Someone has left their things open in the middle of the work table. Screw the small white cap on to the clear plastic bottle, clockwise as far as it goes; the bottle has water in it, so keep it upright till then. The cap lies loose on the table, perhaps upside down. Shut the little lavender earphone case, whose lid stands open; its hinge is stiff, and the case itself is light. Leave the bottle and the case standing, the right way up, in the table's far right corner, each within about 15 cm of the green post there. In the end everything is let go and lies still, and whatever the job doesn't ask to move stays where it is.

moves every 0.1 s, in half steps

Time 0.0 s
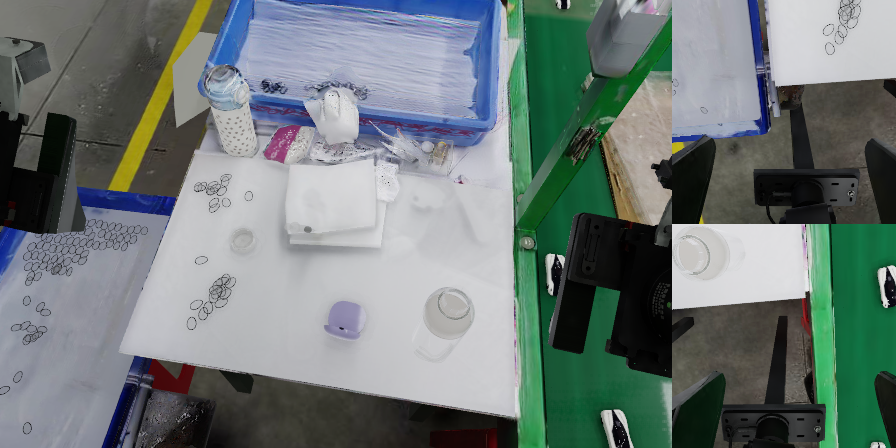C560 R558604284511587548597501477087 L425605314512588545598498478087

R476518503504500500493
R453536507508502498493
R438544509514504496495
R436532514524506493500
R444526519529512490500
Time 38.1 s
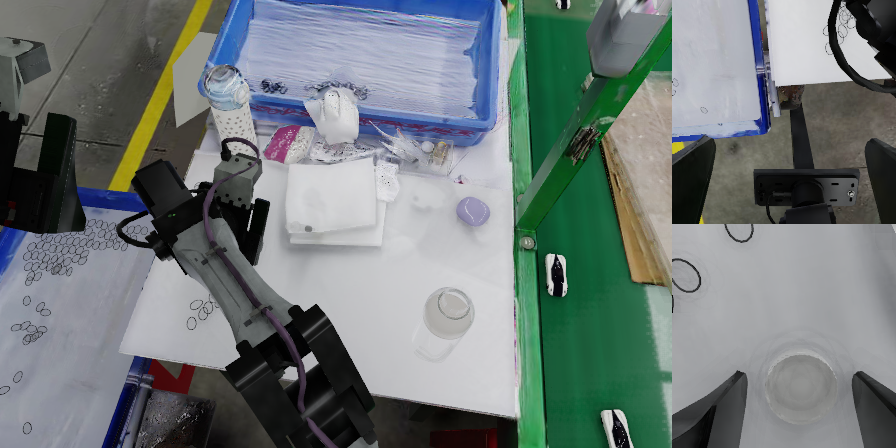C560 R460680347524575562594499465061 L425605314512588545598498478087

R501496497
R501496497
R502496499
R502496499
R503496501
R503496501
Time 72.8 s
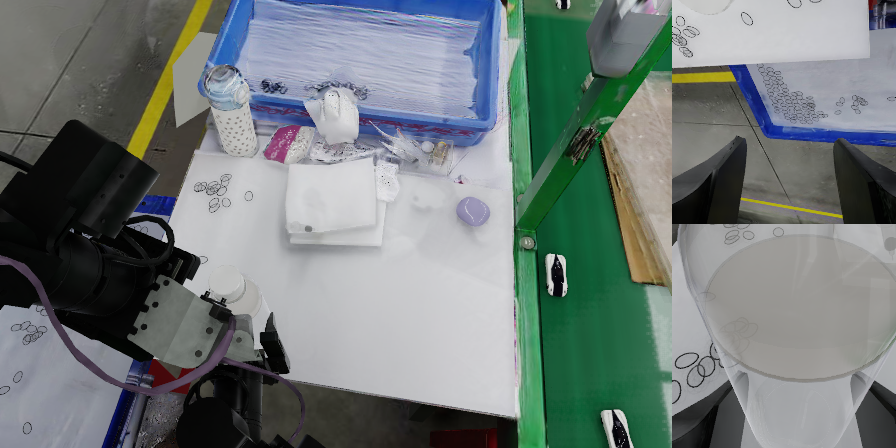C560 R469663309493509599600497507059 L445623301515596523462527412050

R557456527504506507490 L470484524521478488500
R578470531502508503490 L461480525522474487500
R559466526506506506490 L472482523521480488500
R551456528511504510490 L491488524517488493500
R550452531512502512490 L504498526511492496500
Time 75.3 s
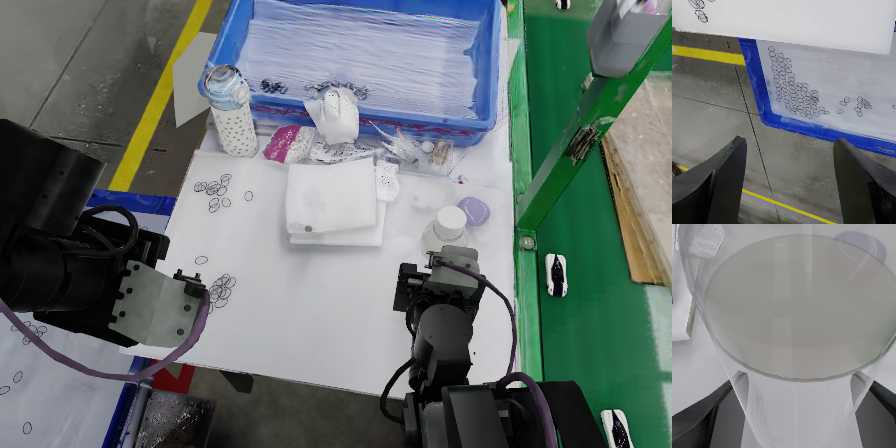C560 R537668329516519597599498484059 L440621304518592535476539411050

R567442563526502501490
R557440554526502501490
R558442552523502500490
R556446553522500499490
R564450558521500500490
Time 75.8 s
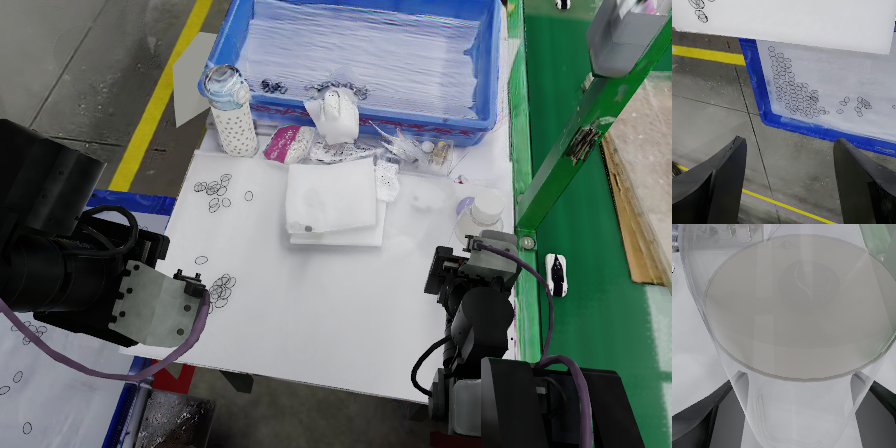C560 R549667335520517597598499480059 L440621304518592535476539411050

R559454549520502498490
R545468541518500499490
R528478537517498497490
R523482535519498496490
R525476534519498496490
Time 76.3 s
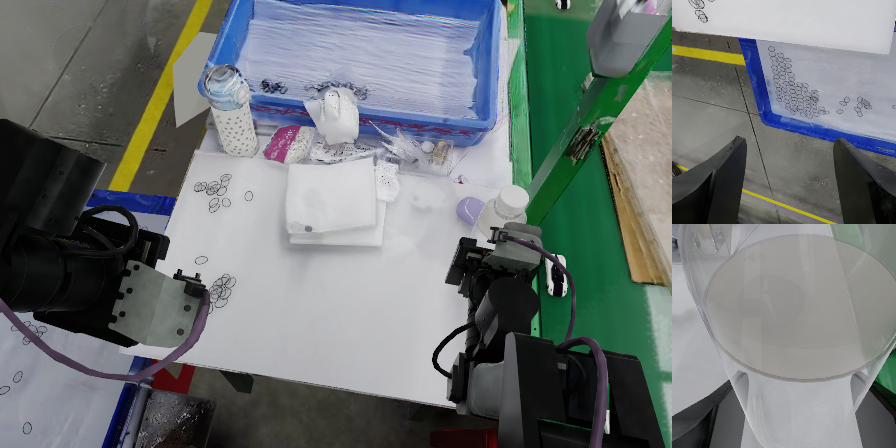C560 R558669339522516596597500478059 L440621304518592535476539411050

R523480528517500497490
R521482525515500498490
R517488520512502497490
R515494517511502498490
R513500514511502498490
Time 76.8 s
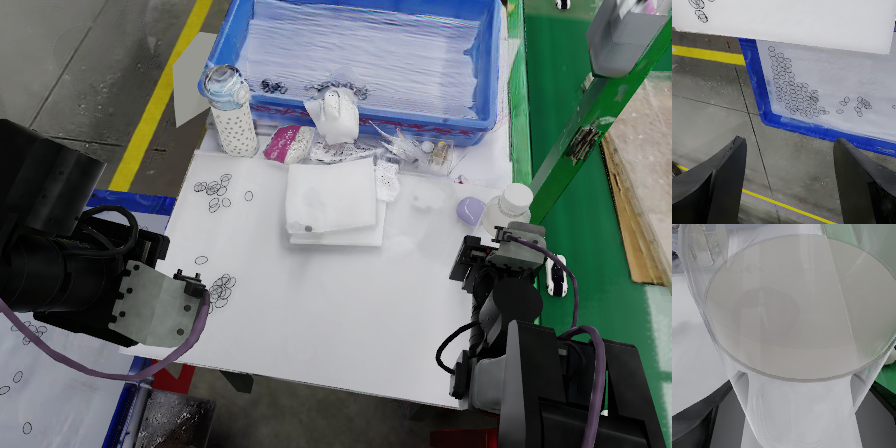C560 R559669341522511597598501478059 L440621304518592535476539411050

R512504512509502499490
R512504512506502499490
R511504510
R511504510
R510504508
R510504508
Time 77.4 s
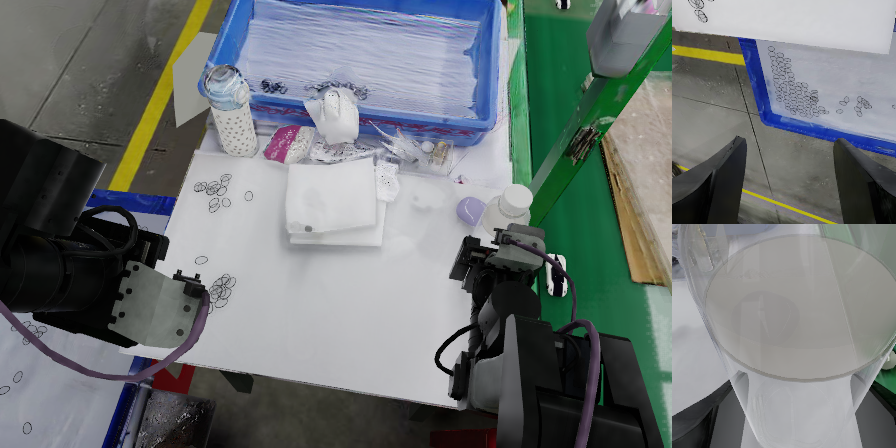C560 R560669342522509597598500478059 L440621304518592535475539411050

R510504508
R509504507
R508504502
R506504499
R504504500
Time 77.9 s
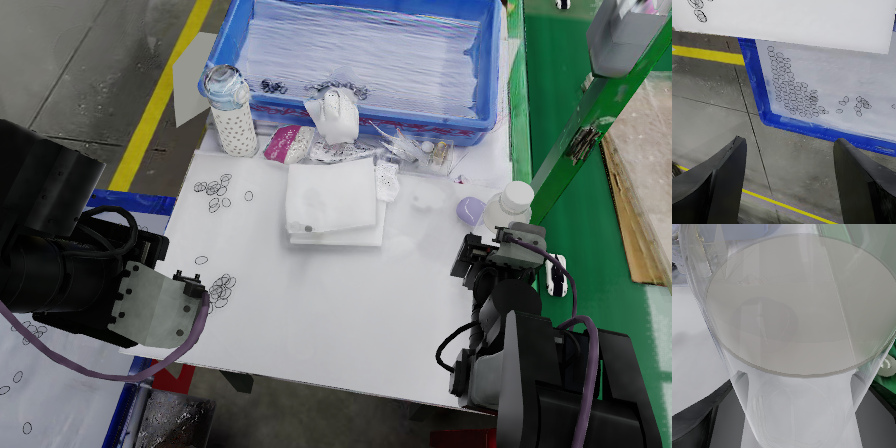C560 R560669343522507597598501478059 L440621304518592535475539411050

R504504500
R503502498
R502504499
R501504497
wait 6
R502502499498500501529
R502502499498500501529
R501502497498500501526
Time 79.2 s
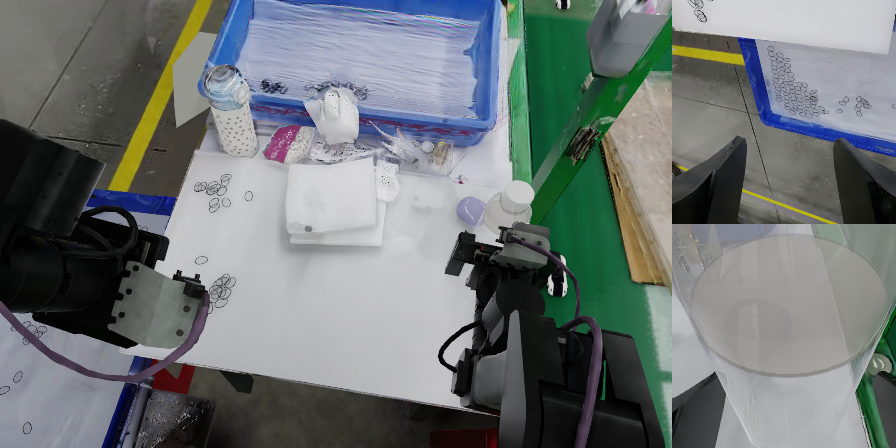C560 R562669343523507597597501477086 L440621304518592535475539411050

R493504500
R489502502
R489502502
R491502501
R488496472
R483488443
R483482440
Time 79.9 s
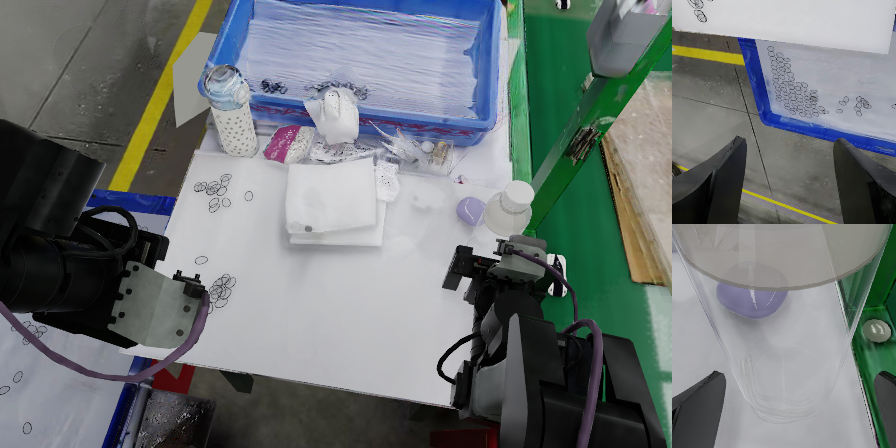C560 R560675336523515596597501477086 L440621304518592535475539411050

R485442446511500498500
R487414459519500496500
R488414456519500496500
R491426473519500496500
R489424465517500497500
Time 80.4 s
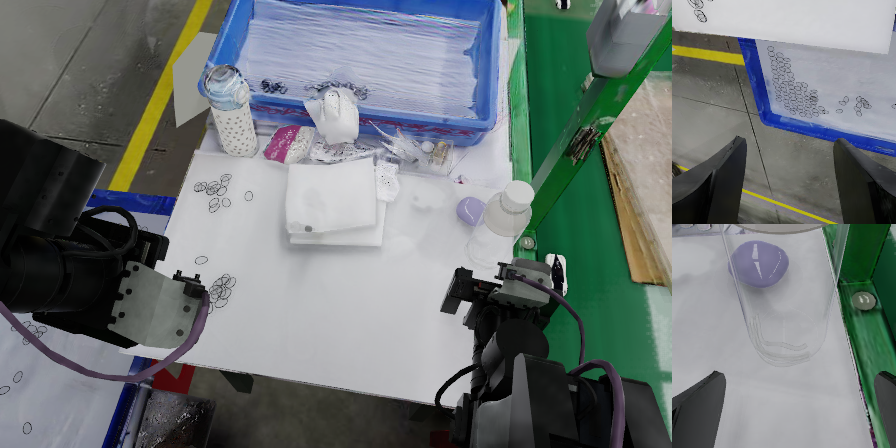C560 R558669327523515596597501477086 L440621304518592535475539411050

R486414448515500498500
R486420457514500496500
R492440479512500497500
R497480495
R497500495
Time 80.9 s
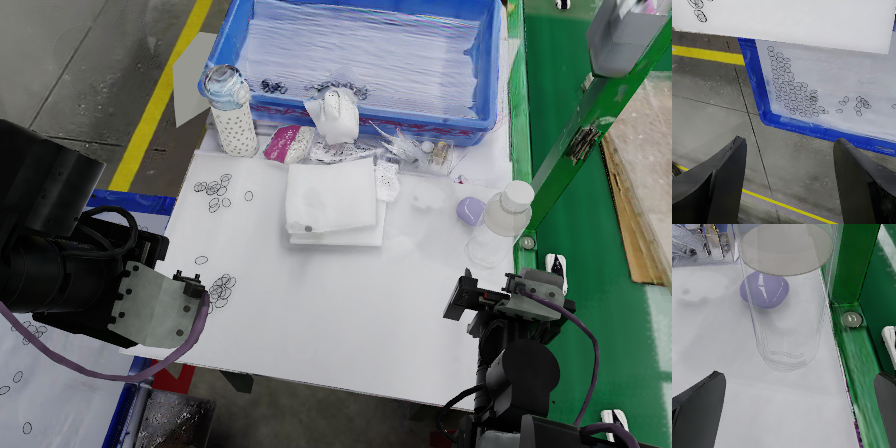C560 R557659322523508597597501477086 L440621304518592535475539411050

R497498495
R497498495
R497496495
R496494498
R497490499
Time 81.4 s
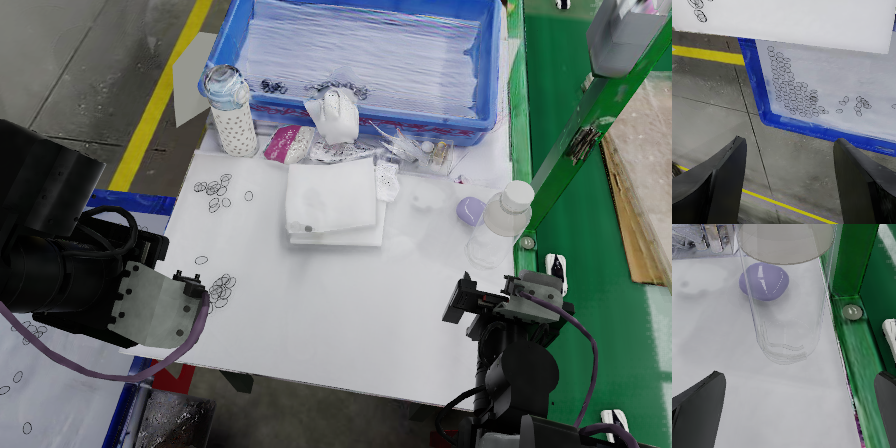C560 R557660321523509597597501477086 L440621304518592535475539411050

R498488501
R498490501
R500494500
hold
hold
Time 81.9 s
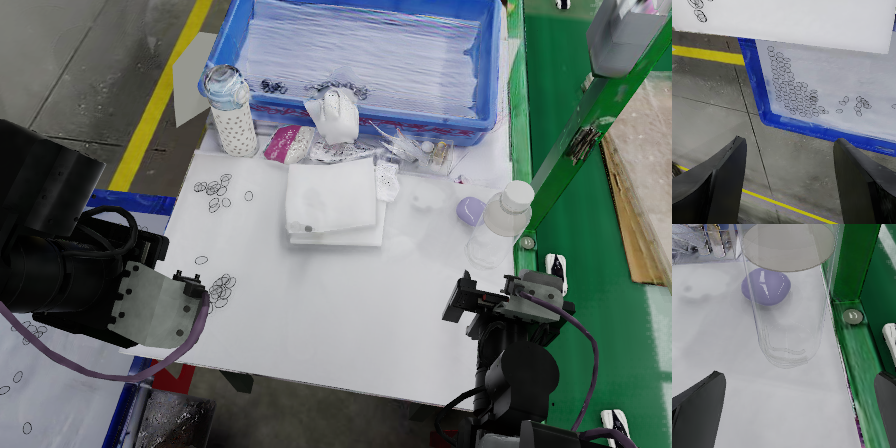C560 R556659321523508597597501477086 L440621304518592535475539411050

hold
hold
hold
hold
hold
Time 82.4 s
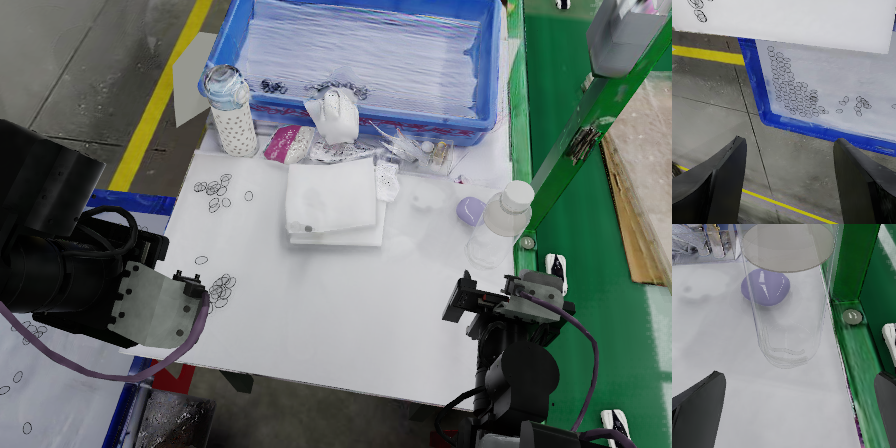C560 R556659321523508597597501477086 L440621304518592535475539411050

hold
hold
hold
hold
hold
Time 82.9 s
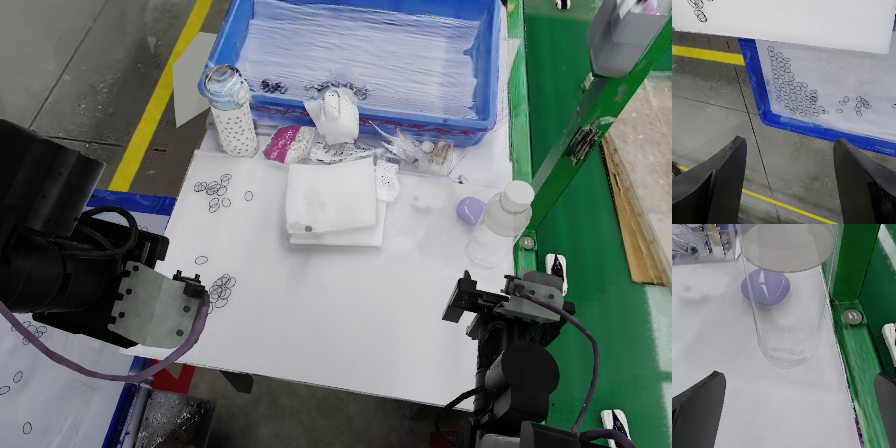C560 R556659321523508597597501477086 L440621304518592535475539411050

done
